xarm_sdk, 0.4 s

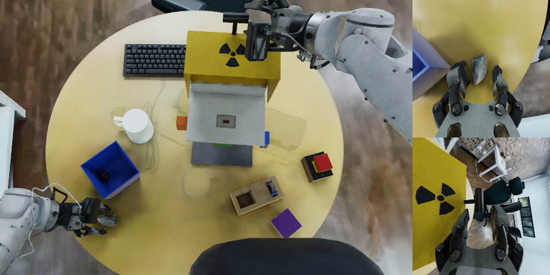R 653 -61 459, 55 74 -40, 63 -5 77, 49. L 274 348 25, -6 -72 -69, -100 8 0, 53. Camera 182 41 1030, 33 -1 -94, -2 -100 0
right.set_servo_cartesian([653.3, -60.7, 459.1, 117.3, -29.8, 129.0])
right.set_gripper_position(346)
left.set_servo_cartesian([273.9, 348.2, 25.3, 179.7, -46.5, -94.1])
left.set_gripper_position(375)

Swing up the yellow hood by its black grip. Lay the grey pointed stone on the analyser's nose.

right.set_servo_cartesian([656.8, -58.0, 454.6, 117.3, -29.8, 128.9])
right.set_gripper_position(55)
left.set_servo_cartesian([272.6, 340.4, 20.5, 179.7, -47.0, -94.7])
left.set_gripper_position(91)
